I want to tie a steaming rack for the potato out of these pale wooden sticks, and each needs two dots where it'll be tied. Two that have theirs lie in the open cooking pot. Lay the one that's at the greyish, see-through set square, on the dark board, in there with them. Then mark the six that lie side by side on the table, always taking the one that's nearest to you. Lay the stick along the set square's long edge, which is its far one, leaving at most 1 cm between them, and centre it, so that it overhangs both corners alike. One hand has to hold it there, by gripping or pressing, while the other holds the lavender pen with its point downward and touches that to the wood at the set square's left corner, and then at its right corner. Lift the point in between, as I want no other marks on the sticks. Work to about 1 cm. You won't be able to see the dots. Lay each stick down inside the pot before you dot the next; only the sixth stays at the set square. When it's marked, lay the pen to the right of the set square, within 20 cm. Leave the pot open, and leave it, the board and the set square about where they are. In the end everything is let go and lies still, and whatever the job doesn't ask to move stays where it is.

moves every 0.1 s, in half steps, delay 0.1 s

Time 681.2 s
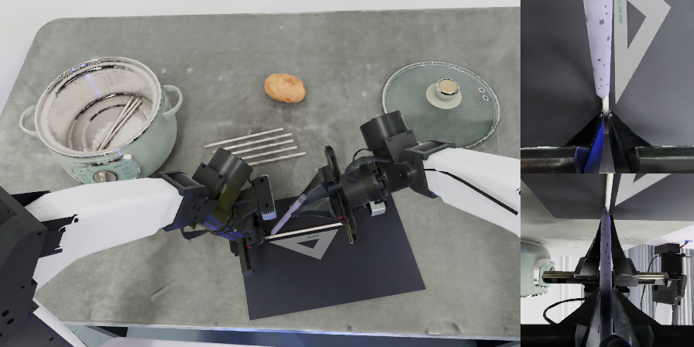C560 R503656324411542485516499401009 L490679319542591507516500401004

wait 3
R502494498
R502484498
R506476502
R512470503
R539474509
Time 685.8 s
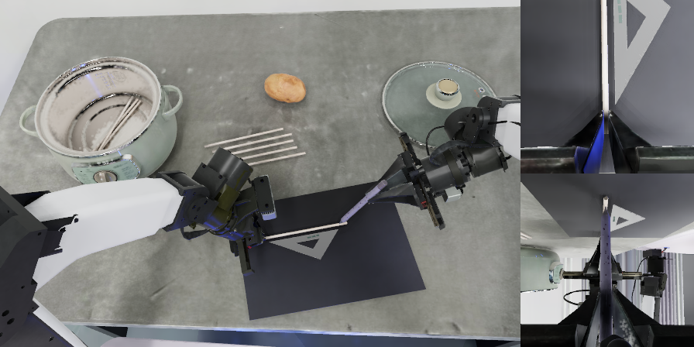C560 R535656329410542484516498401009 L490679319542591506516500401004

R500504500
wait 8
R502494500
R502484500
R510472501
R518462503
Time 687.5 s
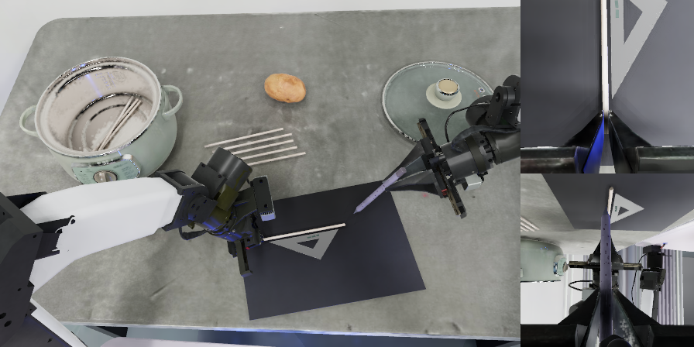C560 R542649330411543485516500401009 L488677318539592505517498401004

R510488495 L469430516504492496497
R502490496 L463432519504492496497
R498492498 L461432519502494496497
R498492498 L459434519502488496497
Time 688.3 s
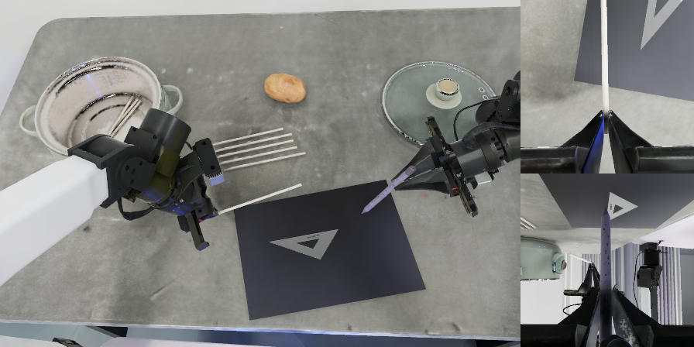C560 R544648330411542484517498401009 L469657324536592513537499407004

R498496500 L452440530502480496497
L475460518504488496497
L474464522504490496497
L460458531504486496497
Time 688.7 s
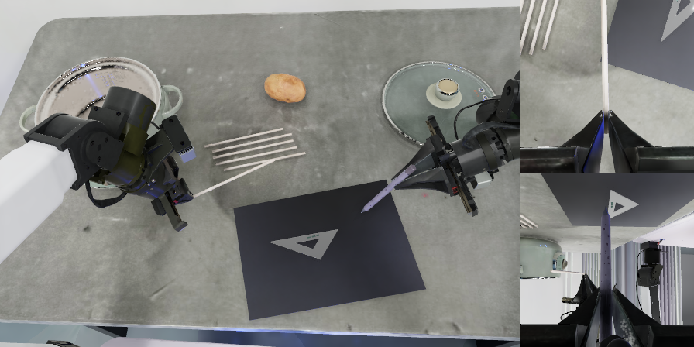C560 R544647330411542484516498401009 L461650327534593515547498412004

L449450538506482496497
L474466522506492496497
L472472524504490496497
L456468535504484496497
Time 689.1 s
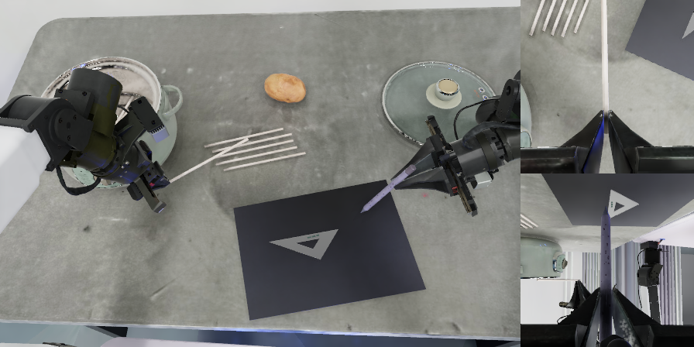C560 R543647330410542484516499401009 L452645332531593519556498417004

L449464542506480496497
L451470540506480498497
L447472542506478498497
L447474544506476498497
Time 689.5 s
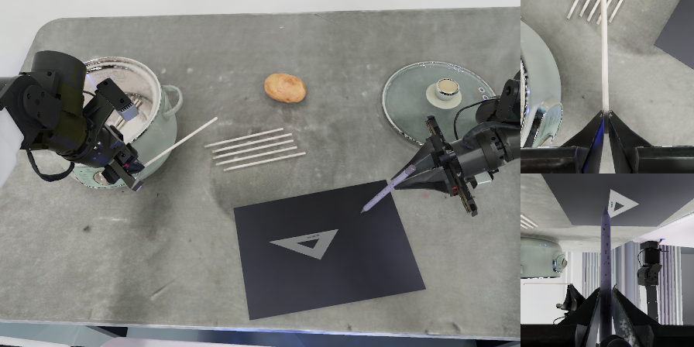C560 R543647330410542484516498401009 L439641340527593524570498429004

L443478546506476498497
L441482546506474500497
L439482548506474500497
L439484548506472500497
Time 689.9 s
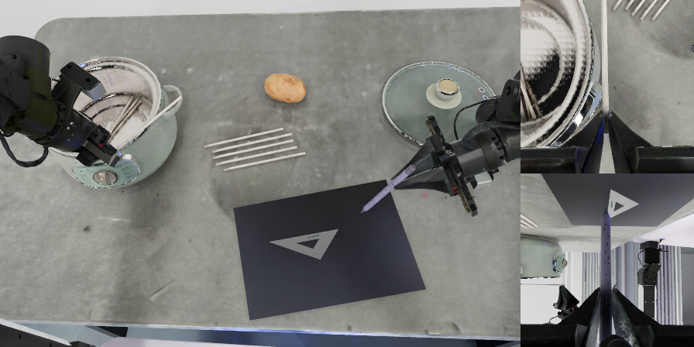C560 R543647330410542484516498401009 L428640346522594527580498440004

L437486551506470500497
L449486544506476500497
L449488544506472502497
L445490546506466502497
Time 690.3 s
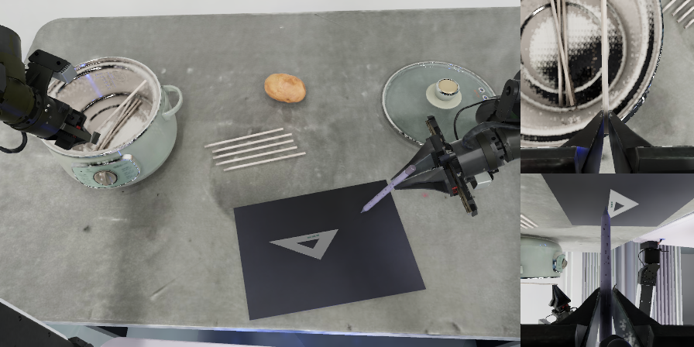C560 R543647330410542484516498401009 L417640353516594530589499455004

L443508548494476506497
L445522548483490509497
L466518529486498507497
L487528509486500507497
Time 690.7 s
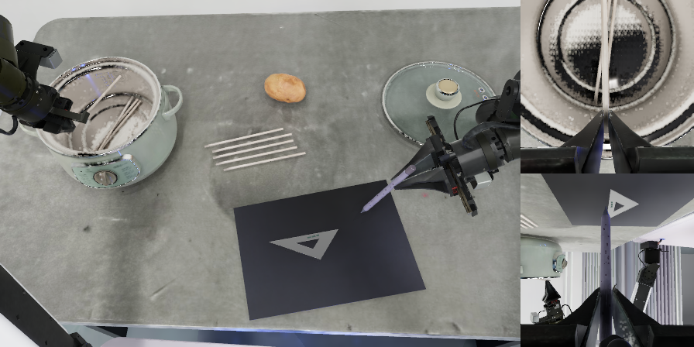C560 R543647330410542484516498401009 L407646359508598521594499466004

L499534508486502507497
L503542510484502507497
L503524510490500505497
L501514512496500504497
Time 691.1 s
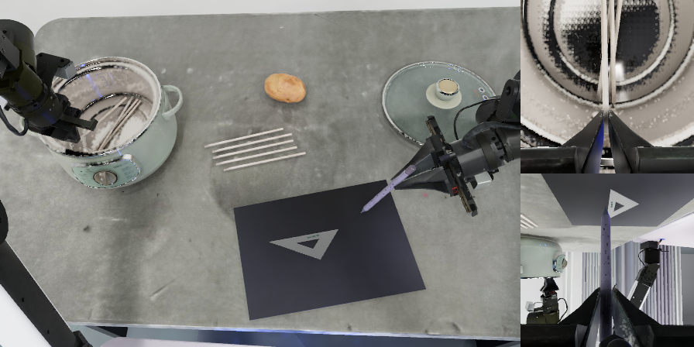C560 R543647330410542484516498401009 L407654359504600508594499465004

L501514512498500502497
L501516512498500502497
L501516510498500502497
L501512510498500502497
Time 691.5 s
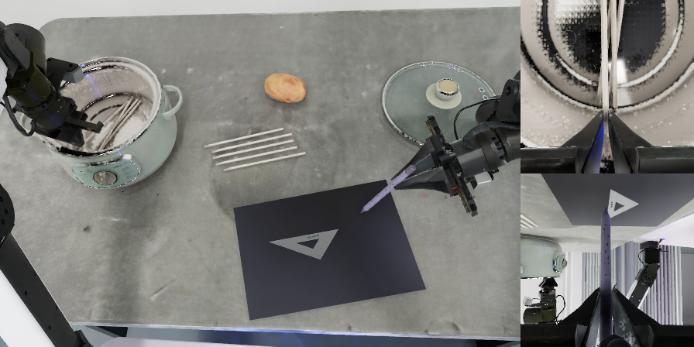C560 R543647330410542484516498401009 L407657359503600504594499465004

L501510510
L503510510500500502497
L503512510498500502497
L501508510
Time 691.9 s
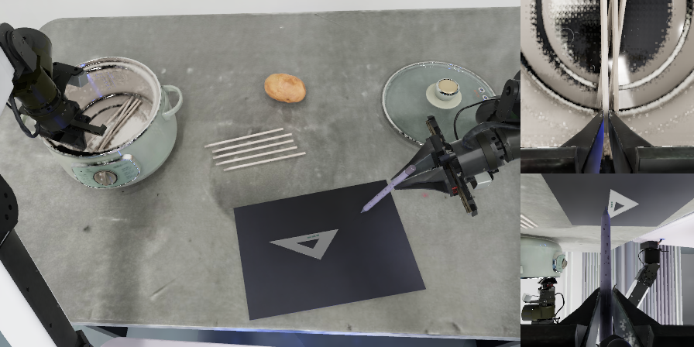C560 R543647330410542484516498401009 L407660359501600501593499464004

L501502508
L501498508
L501498508
L501498508
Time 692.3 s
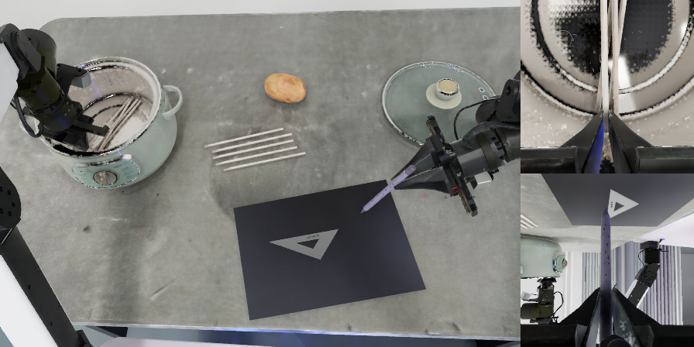C560 R543647330410542484516498401009 L407661359501600501593499464004

L501498508
L500498506
L500496506
L500498506
L500498504
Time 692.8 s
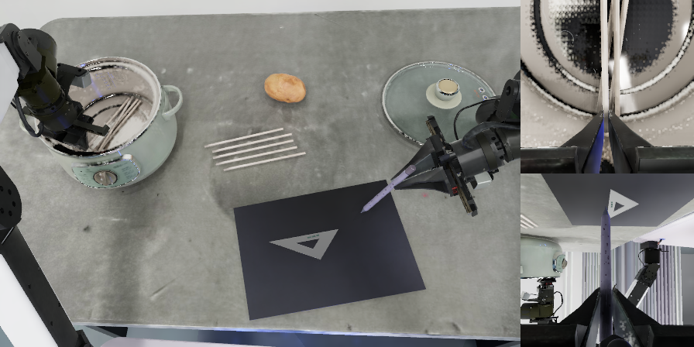C560 R543647330410542484516498401009 L407660360501600501594500465004

hold
hold
hold
L500498500502500500514
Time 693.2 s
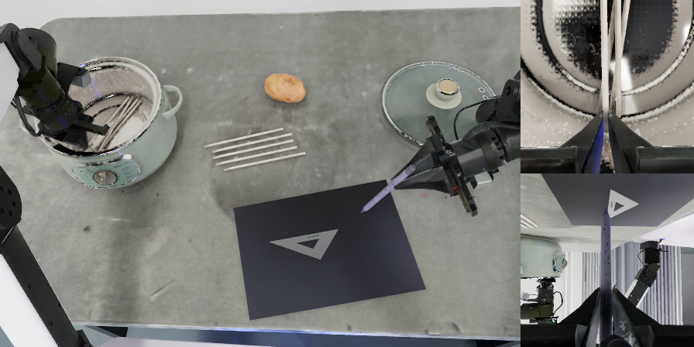C560 R543647330410542484516498401009 L406660360501600501594500465004

L500498500500500500512
L502498500500500500507
hold
hold
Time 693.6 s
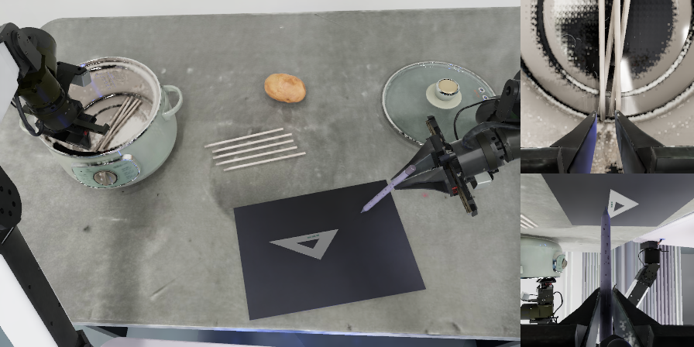C560 R543647330410542484516498401009 L407660360501600502594500465015

hold
L500472500508500497500
L500442500514500495500
L502414500525502488500
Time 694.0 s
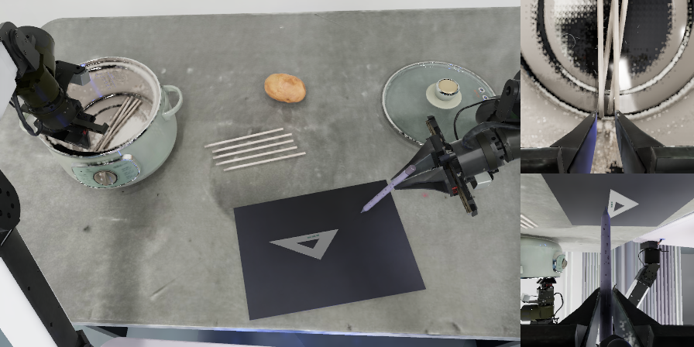C560 R543647330410542484516498401009 L407655360502600506594500465015

L506404498531508486500
L534428496529512486500
L562458496523514488500
L564478499517512491500
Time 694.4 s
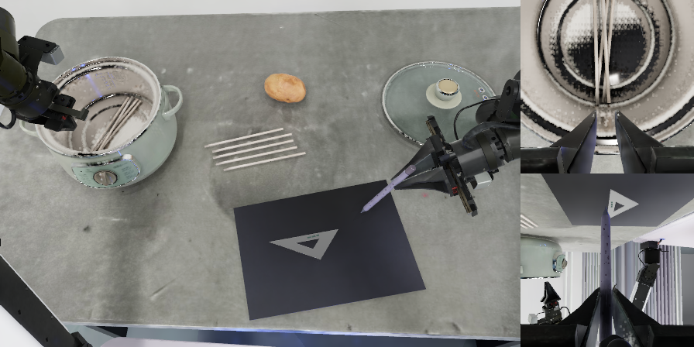C560 R543647330410542484516498401009 L414641358511596524591499459015

L564486503512520493500
L569492505508530495500
L552496504506526496500
L552496502506526496500
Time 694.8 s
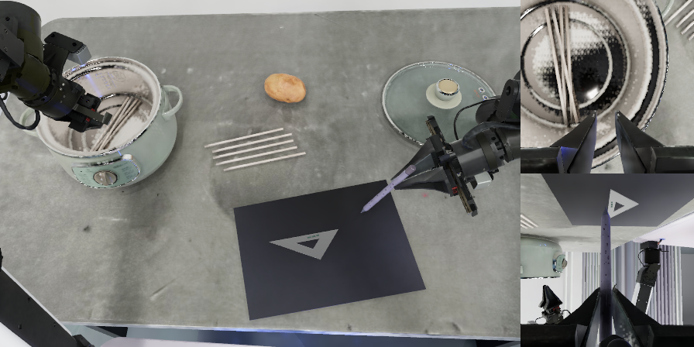C560 R543647330410542484516498401009 L424640358518595525585498447015

L562498502506526498500
L576500503504530496500
L574500503504528496500
L574502503504528496500
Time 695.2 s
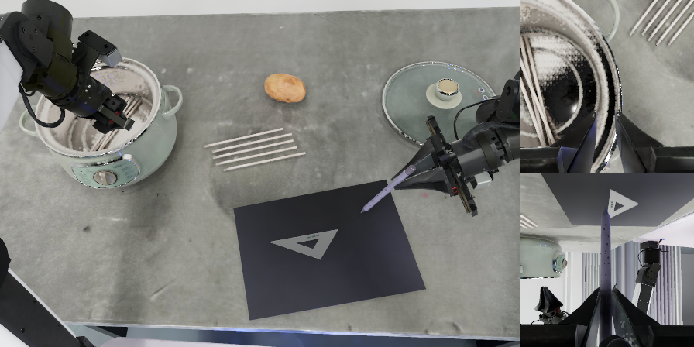C560 R543647330410542484516498401009 L437640358523595523575498434015

L579504504504528496500
L552502504504520496500
L550506504504520496500
L563508506506526496500
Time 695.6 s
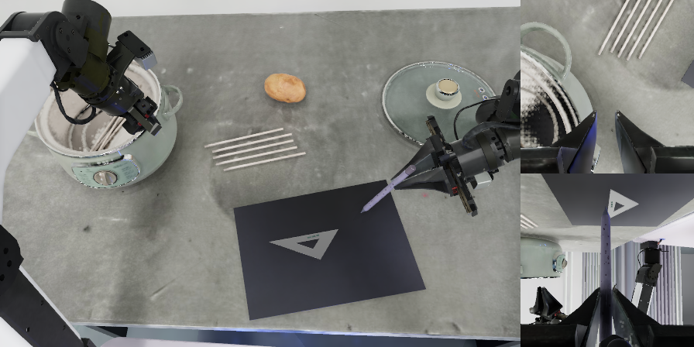C560 R543647330410542484516498401009 L448641358527594520565498424015

L570510503506530496500
L570514503506530496500
L571518505506530496500
L563518506504526496500
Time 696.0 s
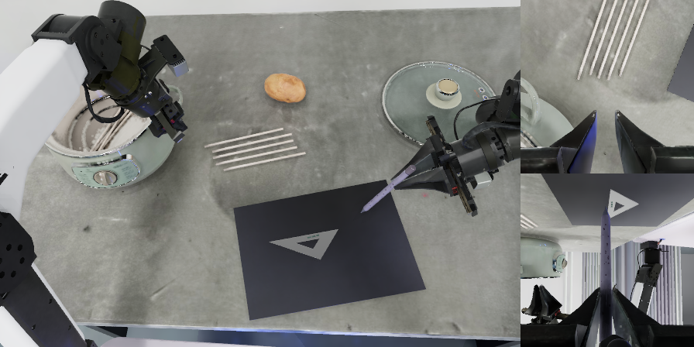C560 R543647330410542484516498401009 L463645357533593516548498412015

L553530506504522496500
L550544504504522496500
L556556502504524496500
L538536503504516496500
